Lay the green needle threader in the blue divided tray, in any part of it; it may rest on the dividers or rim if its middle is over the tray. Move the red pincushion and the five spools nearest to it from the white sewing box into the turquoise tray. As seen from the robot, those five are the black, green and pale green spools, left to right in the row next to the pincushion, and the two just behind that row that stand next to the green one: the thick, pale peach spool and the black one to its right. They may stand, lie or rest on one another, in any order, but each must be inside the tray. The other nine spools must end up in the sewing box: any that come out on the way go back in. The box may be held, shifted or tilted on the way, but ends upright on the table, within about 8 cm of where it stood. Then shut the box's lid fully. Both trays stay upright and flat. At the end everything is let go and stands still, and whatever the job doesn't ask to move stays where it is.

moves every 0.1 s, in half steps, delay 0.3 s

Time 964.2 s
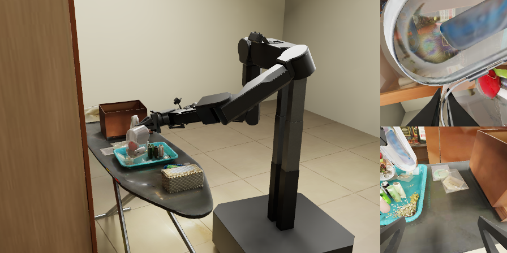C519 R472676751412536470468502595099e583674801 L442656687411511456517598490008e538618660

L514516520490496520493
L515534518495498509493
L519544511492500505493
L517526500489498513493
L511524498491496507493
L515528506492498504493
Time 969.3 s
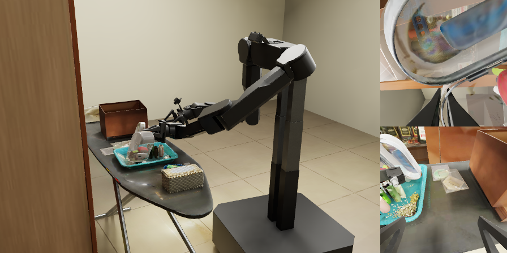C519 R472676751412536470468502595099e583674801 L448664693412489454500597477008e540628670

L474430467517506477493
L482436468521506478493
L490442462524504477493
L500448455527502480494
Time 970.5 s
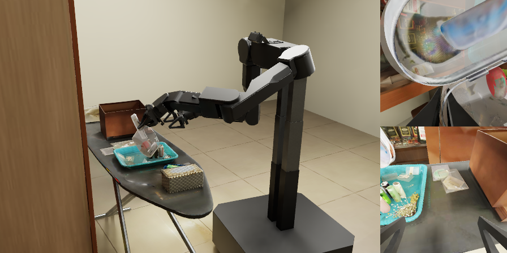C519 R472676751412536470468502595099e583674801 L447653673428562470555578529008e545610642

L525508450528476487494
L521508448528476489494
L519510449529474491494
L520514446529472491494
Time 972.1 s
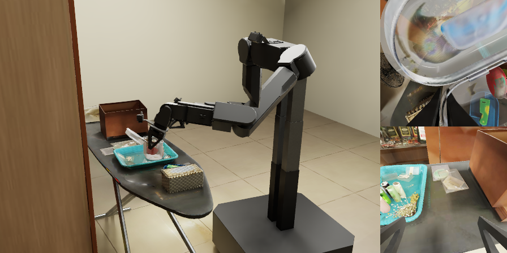C519 R472676751412536470468502595099e583674801 L462666647458590487509518598008e559626634

L499498508505468510494
L503498510503466510494e492512521
L502496505501466509494e490508520
L504496506499468508494
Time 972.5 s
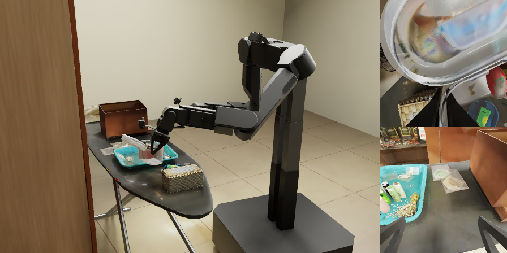C519 R472676751412536470468502595099e583674801 L464670643459588478480514597008e560631636

L507500511504468508494
L513506511507468505494
L515506501507464505494
L512510496511464504494
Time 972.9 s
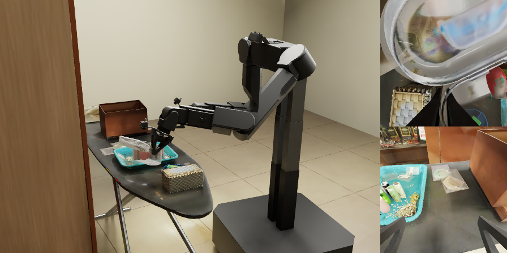C519 R472676751412536470468502595099e583674801 L466670643461586468454512588008e558634641

L513516499516466502494
L517520495513476500494
L515518495509488499494
L514516492506492500494e505500491
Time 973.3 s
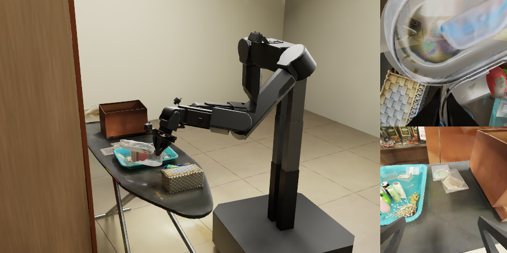C519 R472676751412536470468502595099e583674801 L469672644468588465433505574008e556637647

L511510493506492502494e502496488
L508502490500494500494
L508500484502494501494
L509504486504494501494
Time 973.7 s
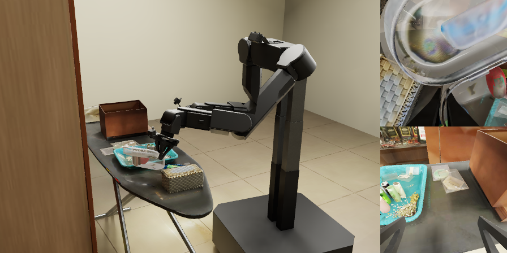C519 R472676751412536470468502595099e583674801 L472677646472591469426500567008e557638648

L510506485504494501494
L507504486
L503496486
L501492485
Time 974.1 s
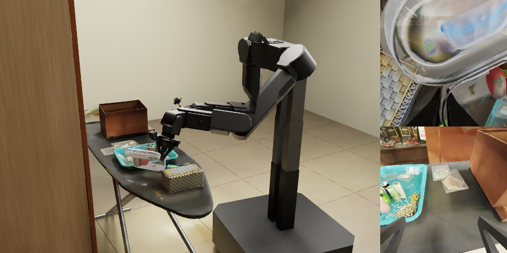C519 R472676751412536470468502595099e583674801 L473679646473591469424499565008e557638648

L501494485
L500494489
L497494497
L497494501
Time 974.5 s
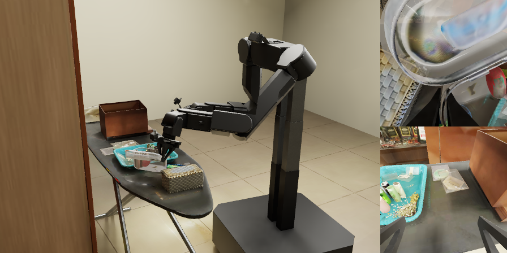C519 R472676751412536470468502595099e583674801 L474679645474591469423499564008e557639648

L498494499
L498496499
hold
hold
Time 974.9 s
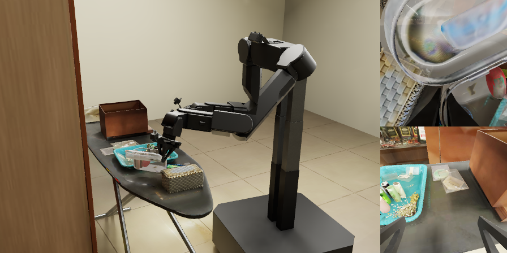C519 R472676751412536470468502595099e583674801 L474679644473591469423498563008e558639648

L504514501
L509528505
L511528506
L510534512500502494494
L505530508
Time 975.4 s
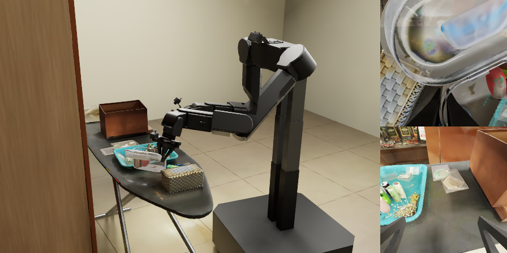C519 R472676751412536470468502595099e583674801 L474679643472591469422498563008e558639648

L504530506
L507528509
L506528513
L501526515
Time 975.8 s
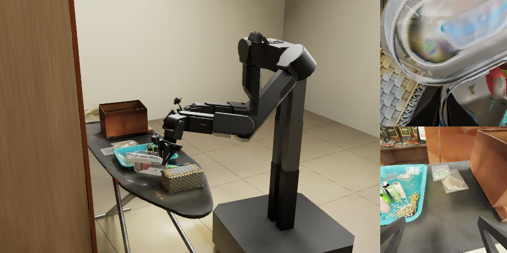C519 R472676751412536470468502595099e583674801 L475683643472591468423499563008e559641648

L503528516
L505526515
L504526512
L502524511
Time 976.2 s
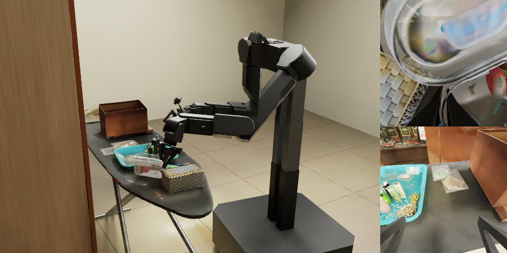C519 R472676751412536470468502595099e583674801 L475685642473591468422499563008e560642649

L503520514
L503516516
L503514516
L503514514
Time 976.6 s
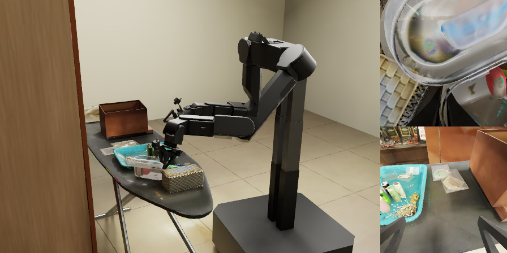C519 R472676751412536470468502595099e583674801 L475687642473591468422499563008e560642650

L501512513
L501512513
L502510511
L502506505
hold
